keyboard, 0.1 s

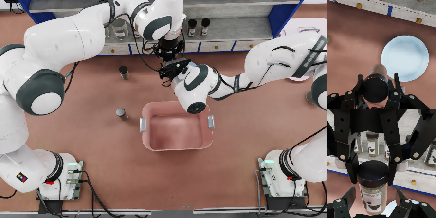R 19 863 561, -29 45 85, 95 0 32, 72. L 17 817 560, 0 100 1, 96 0 27, 45. Camera 1045, -1 94 35, 100 1 0

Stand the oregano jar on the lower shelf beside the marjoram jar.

R> x40 L> x40
